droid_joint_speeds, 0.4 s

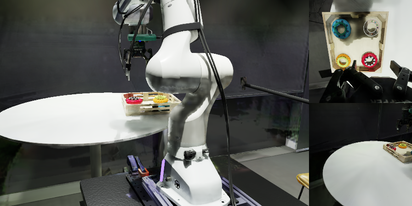R joints 0 24 -8 -86 2 110 5, 675 -86 205, 0 0 -100, 21 98 0, 88. Camera -641 381 359, 89 -38 -23, -39 -92 0

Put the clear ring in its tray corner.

[0.00, 0.00, 0.00, 0.00, 0.00, 0.00, 0.00, 0.00]
